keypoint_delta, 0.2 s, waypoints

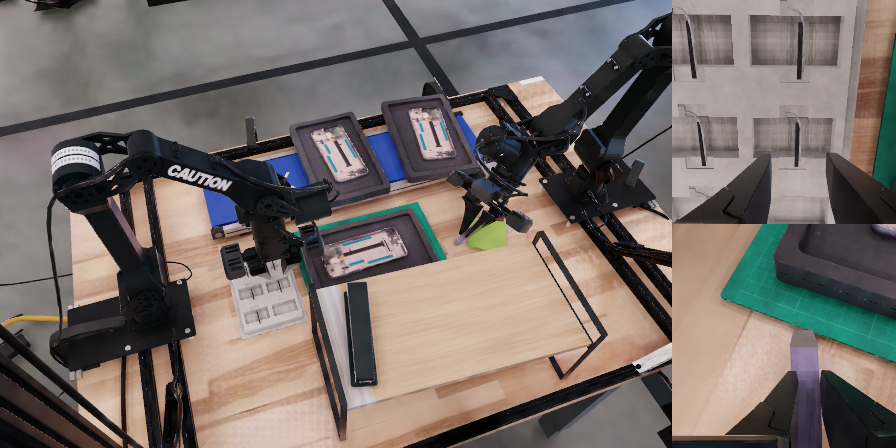R 262 844 614, -50 74 -46, -65 3 76, 9. L -113 841 515, 0 100 0, 95 0 31, 23. Camera 894, 0 80 60, 100 0 0

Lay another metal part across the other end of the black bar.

R467486492502514518516515506 L500500500504500501496500499
